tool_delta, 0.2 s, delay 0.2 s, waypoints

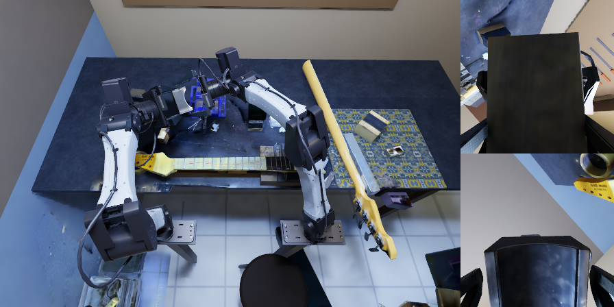R -141 605 534, -95 23 -23, 32 66 -68, 98. L -149 577 500, 68 35 65, -31 -67 68, 69. Camera 873, 1 87 49, 100 -1 0

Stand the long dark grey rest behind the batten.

R508501506501501501460 L500500500500501500481
